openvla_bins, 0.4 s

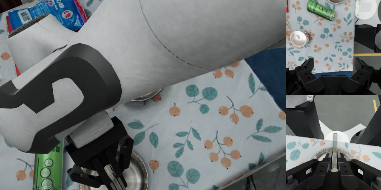R -49 165 702, 35 80 48, -82 51 -25, 8. L -305 148 461, 0 42 91, 44 82 -38, 85. Camera 782, 1 -38 -92

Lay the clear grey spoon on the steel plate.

128 128 128 127 128 129 0 128 128 128 128 128 128 255
